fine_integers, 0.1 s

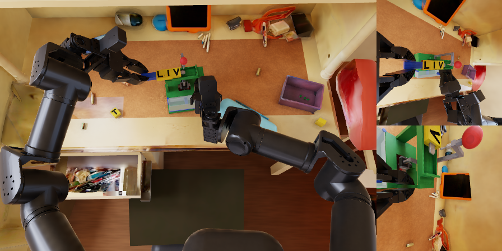R 620 3 89, 88 9 -47, 11 -99 1, 7. L 596 191 182, 9 -67 -74, -99 -13 0, 20. Camera 150 58 974, 33 -1 -94, -2 -100 0
62038,282,8873,-26505,-1518,-15851,672,59620,19064,18229,19137,-16884,7451,1994

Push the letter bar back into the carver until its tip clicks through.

61824,1143,8970,-26364,-1621,-15804,0,59617,19060,18229,19132,-16886,7448,0
